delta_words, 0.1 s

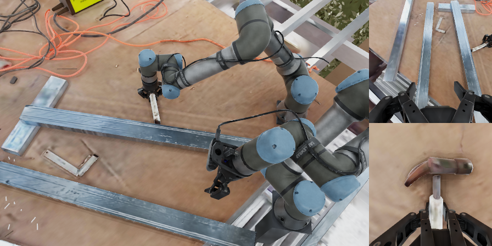R -168 1273 897, 0 100 0, 98 0 21, 32. L 75 868 317, -45 89 9, 19 0 98, 88. Camera 1287, 0 86 51, 100 0 0

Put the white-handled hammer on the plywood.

R right 1 up 10 tipaway 0 close 32
